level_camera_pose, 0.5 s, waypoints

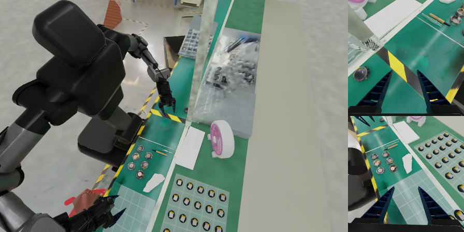R -262 817 -10, 50 77 41, 64 0 -77, 65. L -35 911 561, 22 79 -57, -93 -1 -37, 65. Camera 962, 0 86 51, 100 0 0
R435704248550577541564500423065 L491728390522579443407499463065

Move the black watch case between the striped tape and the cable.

R435704248549577541564500423066 L524728404530582452415501447066
